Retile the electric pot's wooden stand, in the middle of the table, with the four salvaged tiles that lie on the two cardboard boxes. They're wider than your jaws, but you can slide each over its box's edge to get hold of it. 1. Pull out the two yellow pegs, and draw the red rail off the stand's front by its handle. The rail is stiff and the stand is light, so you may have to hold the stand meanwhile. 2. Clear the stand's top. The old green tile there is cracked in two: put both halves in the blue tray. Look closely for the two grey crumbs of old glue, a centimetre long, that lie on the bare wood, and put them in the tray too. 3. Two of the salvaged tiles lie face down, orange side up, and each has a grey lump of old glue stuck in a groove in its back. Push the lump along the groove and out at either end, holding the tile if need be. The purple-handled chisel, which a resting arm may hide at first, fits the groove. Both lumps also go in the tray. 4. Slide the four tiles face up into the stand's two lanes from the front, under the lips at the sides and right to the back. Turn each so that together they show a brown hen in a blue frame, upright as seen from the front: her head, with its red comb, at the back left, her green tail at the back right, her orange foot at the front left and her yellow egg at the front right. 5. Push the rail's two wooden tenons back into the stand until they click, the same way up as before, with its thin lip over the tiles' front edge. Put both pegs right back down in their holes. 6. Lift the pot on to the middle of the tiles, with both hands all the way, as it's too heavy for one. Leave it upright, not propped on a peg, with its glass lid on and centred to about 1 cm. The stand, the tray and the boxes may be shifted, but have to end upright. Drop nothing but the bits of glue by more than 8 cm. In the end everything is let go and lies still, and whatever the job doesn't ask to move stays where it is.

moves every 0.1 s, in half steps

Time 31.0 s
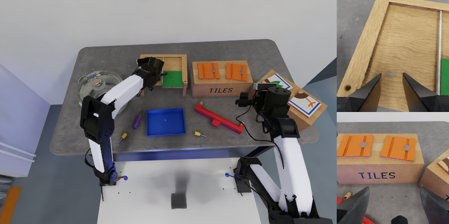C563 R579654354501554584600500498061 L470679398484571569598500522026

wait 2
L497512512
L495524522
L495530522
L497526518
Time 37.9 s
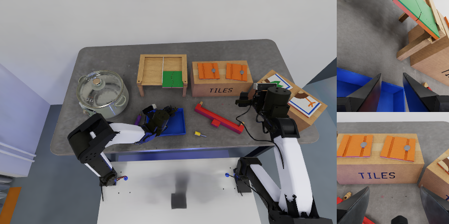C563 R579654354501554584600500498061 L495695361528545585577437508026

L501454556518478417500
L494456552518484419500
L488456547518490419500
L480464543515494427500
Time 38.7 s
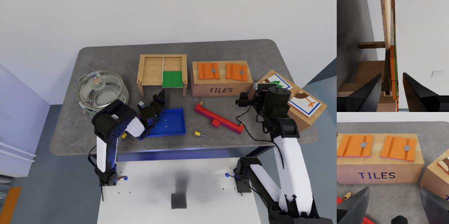C563 R579654354501554584600500498061 L490685379534502594502400501026

L500496500502502490500
L504498496
L502500496
hold
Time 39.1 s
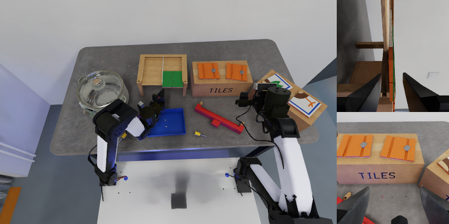C563 R579654354501554584600500498061 L489685379534500594500400501026

L502500496
hold
hold
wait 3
L505500516
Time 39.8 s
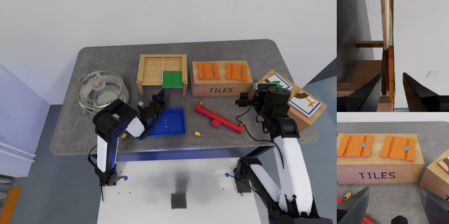C563 R579654354501554584600500498061 L490685379535500594499400500026

L511500529
L507504524
L505506520
L505504522
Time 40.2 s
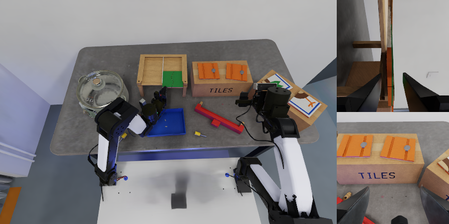C563 R579654354501554584600500498061 L492684383535499594499400500026

L505504522
L501506516498500504500
L501504514
L503504516
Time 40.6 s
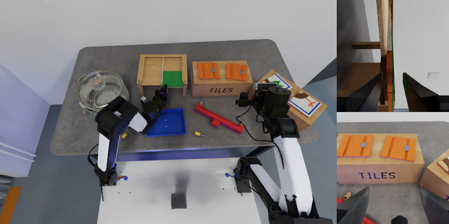C563 R579654354501554584600500498061 L493684386536500593499400500026

L505502518
L503504518
L499504512
L498506506
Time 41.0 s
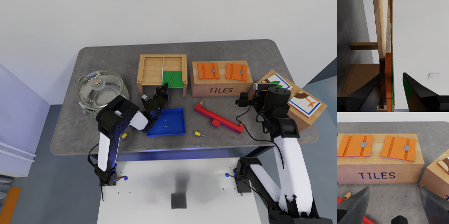C563 R579654354501554584600500498061 L494684388536500593499400500026

L498506504500500502474
L498504504500500502474
L498500504500500500488
L498500504500498500493
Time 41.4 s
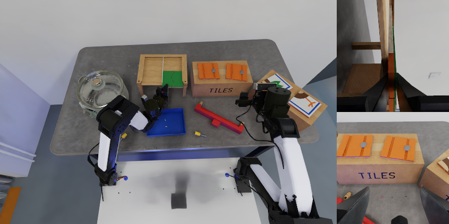C563 R579654354501554584600500498061 L494685388536500593500400501008

L498500504500498500493
L498500502500500500493
hold
hold
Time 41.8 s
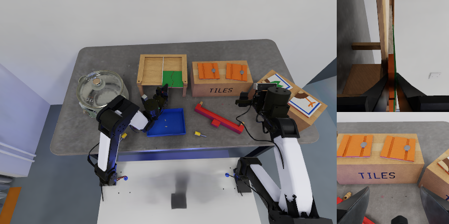C563 R579654354501554584600500498061 L493685388536500593500400501008

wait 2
L500494500
L500488500
L498480498
L498474496502498500493
L499476488
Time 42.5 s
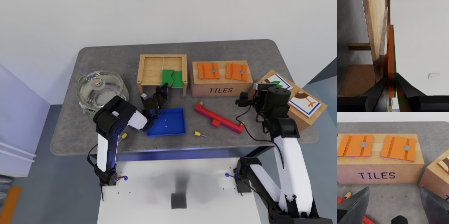C563 R579654354501554584600500498061 L493682388536501593500400501008

L499482480
L501486472
L499488470500498500493
L496486460500496502493
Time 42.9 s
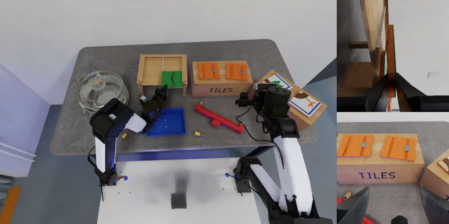C563 R579654354501554584600500498061 L493681384535501594501400501008

L492480454500496504493
L485478445498496504493
L481478439496494504493
L477490433488494501493
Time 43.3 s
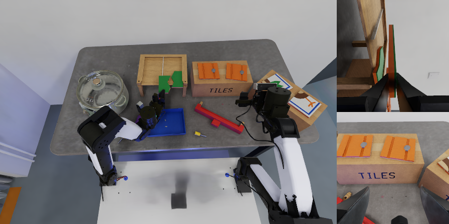C563 R579654354501554584600500498061 L489677372532505595503400504008

L475502429482494499493
L471528427470494497493
L471546425462494496493
L472560419454494496493
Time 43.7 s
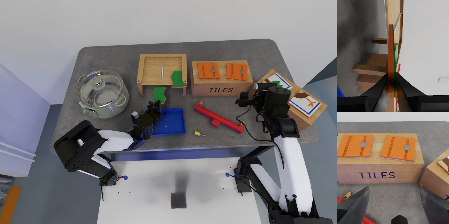C563 R579654354501554584600500498061 L485680360529519594502402519008

L472566413448496494493
L478558419452496490493
L483548427459498488493
L490546453474498489493
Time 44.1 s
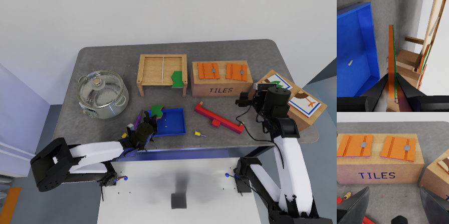C563 R579654354501554584600500498061 L480691344530544584496412548008

L495552472484498493493
L499554486492498498493
L498548492496500500493
L500524498
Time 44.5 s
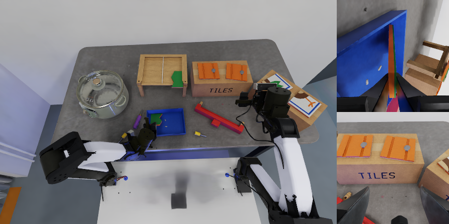C563 R579654354501554584600500498061 L479701341529551581497416554008

hold
hold
hold
hold
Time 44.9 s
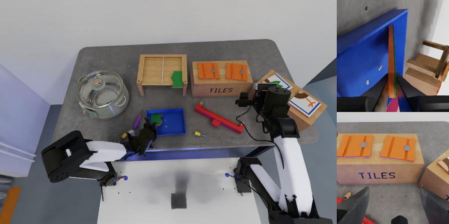C563 R579654354501554584600500498061 L479702341530550581497416554008

L500498500500498500537
L500498500500498500537
L500498500500498500527
L500500500500500500508
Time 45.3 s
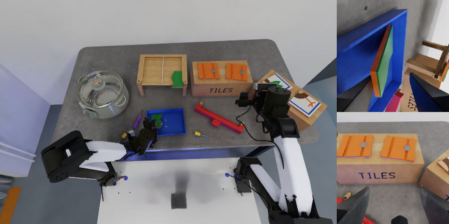C563 R579654354501554584600500498061 L479702341529550581496416553043

hold
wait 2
L489498483498498504500
L476498467496496508500
L470490457496496508500
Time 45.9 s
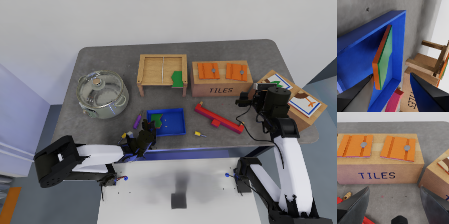C563 R579654354501554584600500498061 L478700337528551581497416554044

L474484455498496506500
L499458468506502496500
L521440483512506491500
L544440540518502493493
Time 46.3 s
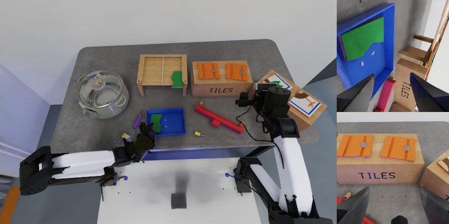C563 R579654354501554584600500498061 L478692332532546583495414550044

L558450591524498501493
L567456615532502501491
L571450619536506500494
L569462617542510500495
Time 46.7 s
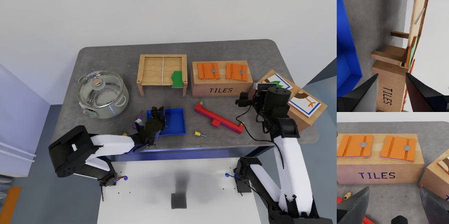C563 R579654354501554584600500498061 L491684354530530591496406533033

L567474615544510502500
L557488599544510504500
L550492588542510504500
L537502568532508503500
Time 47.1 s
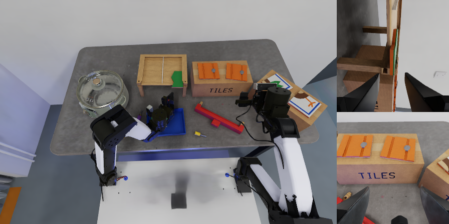C563 R579654354501554584600500498061 L501684374534508594498400509031

L528506551526506503500
L517504525514504503500
L508502506506502502500
L504500500
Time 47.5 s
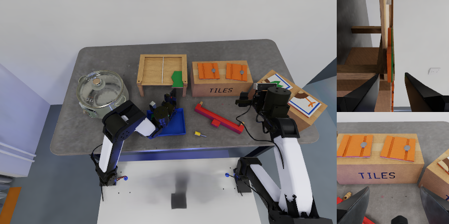C563 R579654354501554584600500498061 L504684379534500594499400501031

L504504498
L502508498
L502508498
L502504498
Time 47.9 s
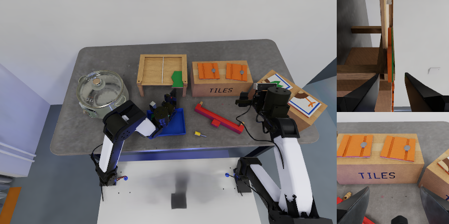C563 R579654354501554584600500498061 L504685379534500594499400500031

L502502498
hold
hold
L505502514
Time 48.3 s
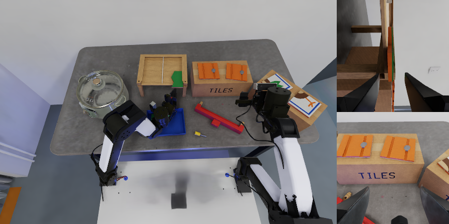C563 R579654354501554584600500498061 L504685379535500594499400500031

L511502529
L507502524
L505504520
L505502522
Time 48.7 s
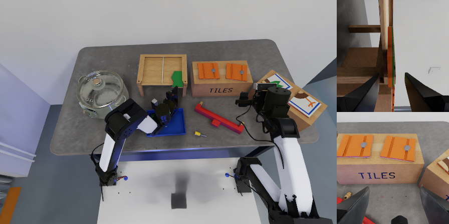C563 R579654354501554584600500498061 L506685382535500594499400500031

L505502522
L503504516
L503504514
L503502516
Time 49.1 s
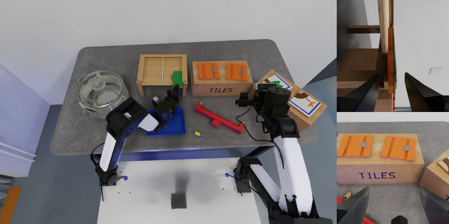C563 R579654354501554584600500498061 L507685386535500594499400500031

L503500518
L505502516
L504504510
L500504506
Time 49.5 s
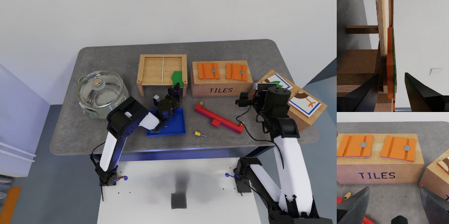C563 R579654354501554584600500498061 L508685388535500593499400500031

L498502504
L498502504500500502470
L498500504500500502470
L498500504500500500484
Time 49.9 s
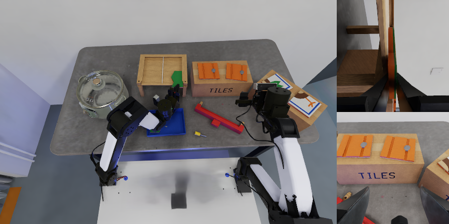C563 R579654354501554584600500498061 L508685388536500593500400500008

L500500502500500500493
L500500502500500500493
L500500502500500500493
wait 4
L499498488
L497498476
L499498468
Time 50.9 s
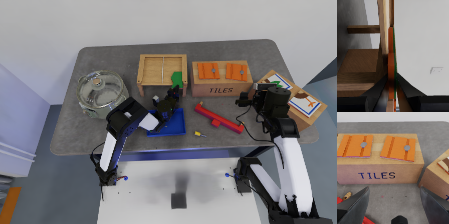C563 R579654354501554584600500498061 L508685386536500593500400500008

L501498468
L499498470500498498493
L497498468
L498498464
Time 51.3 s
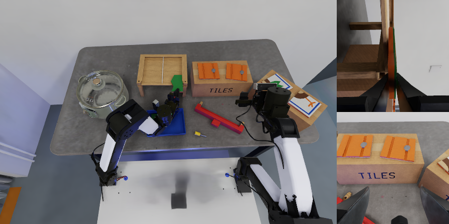C563 R579654354501554584600500498061 L508685380536500593500400500008

L498498460
L498498460
L500498462
L498498462
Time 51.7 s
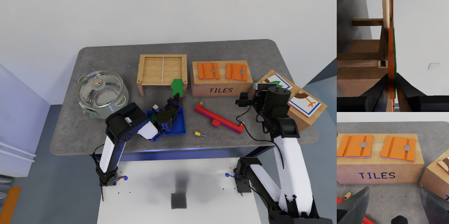C563 R579654354501554584600500498061 L508685374536500593500400500008

L498498462
L496498460
L496498458500496500493
L501530442488500507493
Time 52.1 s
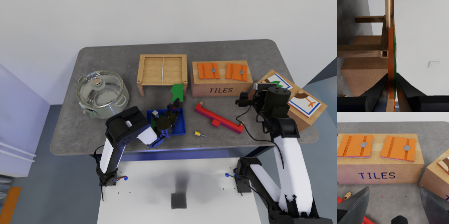C563 R579654354501554584600500498061 L508686367535500594500400500008

L505560430475506517493
L486532421455510512493
L464490418442512501493
L457488426440508491493
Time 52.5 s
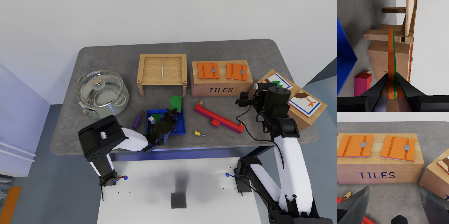C563 R579654354501554584600500498061 L504687351541527587505404527008

L459524428438506491493
L470552449454502496493
L481558469472500499493
L489560483486500501493
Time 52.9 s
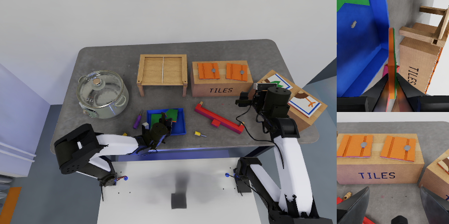C563 R579654354501554584600500498061 L499697343543549576506414552008

L492556494494498502493
L498526500
hold
L498496500
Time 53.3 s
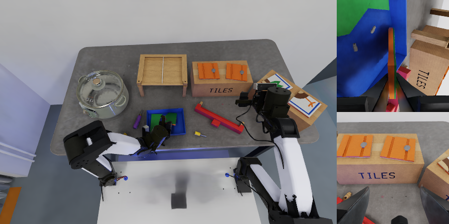C563 R579654354501554584600500498061 L498702342543551575506416553008

L498496500
L498496500
L498496500
L498496500
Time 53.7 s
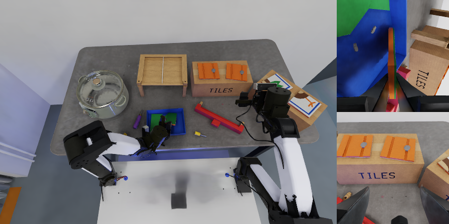C563 R579654354501554584600500498061 L498702342543550575506415553008

L498496502
hold
hold
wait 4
R521512515488506497500 L500500500500500500537
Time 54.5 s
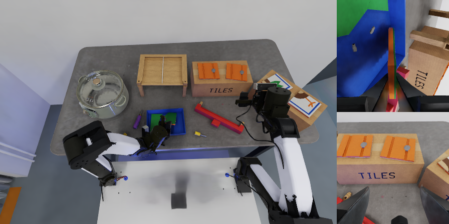C563 R580654354502555584600500498061 L498702342543550576505415553012

R543524532474512495500 L500500500500500500537
R568538553462518496511 L489498485498500504527
R585544568458520498511 L477494471496498506508
R597546577458518500513 L470494459496500510500
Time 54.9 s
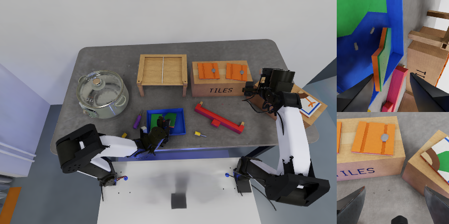C563 R594661366513573567599496485073 L496699339542550576506415553044

R596544579462514502508 L466496452495502514500
R596544581468510507510 L460486450499510522500
R596546581474508509506 L454478450505520532500
R596548579480506509500 L428468489514524553500
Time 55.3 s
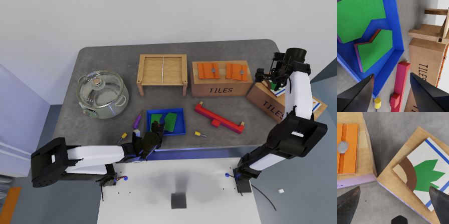C563 R614668383515585551597496477084 L488693332541553575520415549044

R594548578484504509500 L405462530519526571500
R585548570488502507500 L392454543520528577500
R575550560492500508500 L392450539518530579500
R554542545494500506500 L392446531514530577500
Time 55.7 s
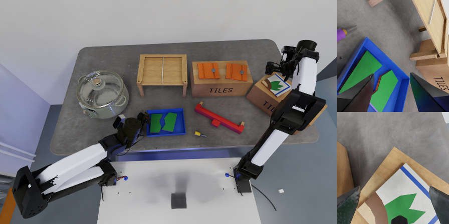C563 R631676397513588546597499475084 L467682341525557578560427533044

R542536534496500504500 L393442525513530575500
R519524517 L391438517511528573500
R502516506 L393436513509526572500
R498510500 L393432509507522568500
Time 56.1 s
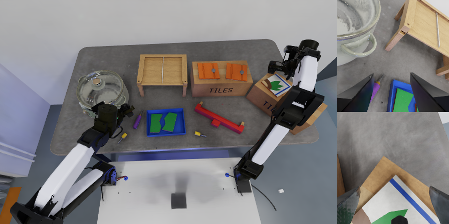C563 R635679400513588545597499474084 L444669346509558581589459520044

R498510500 L394428505507518566500
R498510500 L406434500505514558500
R498510500 L418442498504512550500
R498510500 L438456497502508538500
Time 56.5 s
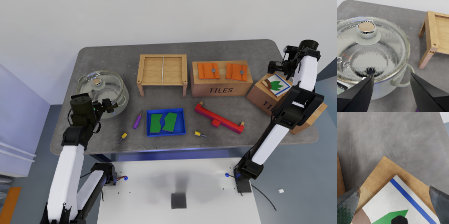C563 R635679400512589545597499475084 L424657347492554583598491516044

R498506500 L454464496503506528500
L480480497501504514500
L500490500500504504500
L506496500
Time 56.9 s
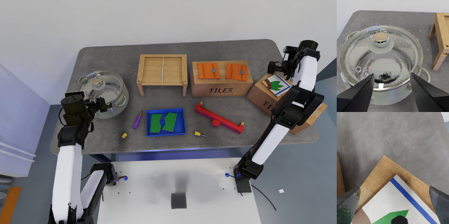C563 R635680400512589544597500475084 L419654346487553584599501515044

L506496500
L506496500
L506494500
L506496500
